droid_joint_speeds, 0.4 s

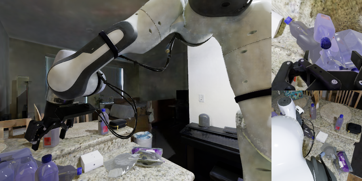R joints 13 9 19 -118 -9 146 13, 557 347 231, 29 15 -95, -45 89 1, 87. Camera 41 400 417, 72 -70 1, -70 -72 -2

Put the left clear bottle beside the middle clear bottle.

[0.02, 0.15, -0.03, 0.00, -0.09, 0.14, 0.06, 0.23]
